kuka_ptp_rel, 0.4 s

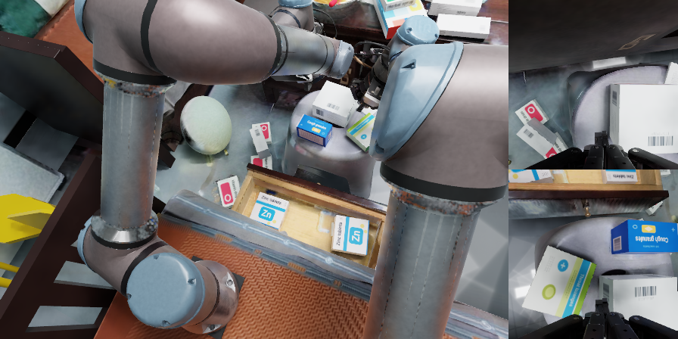R joints 100 -42 91 -141 -73 20, 635 72 368, -2 29 -96, 17 95 28, 0. L joints 80 -45 92 -135 -95 179, 664 243 373, -6 -8 -100, -15 -98 8, 1. Camera 66 -2 1217, 30 32 -90, 38 -91 -19

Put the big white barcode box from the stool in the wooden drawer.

R: PTP_REL {A1 0.05, A2 -0.09, A3 0.08, A4 0.03, A5 0.00, A6 0.03}
R: GRIP(0.4)
L: PTP_REL {A1 0.02, A2 -0.08, A3 0.17, A4 -0.10, A5 -0.02, A6 -0.01}
L: GRIP(0.2)
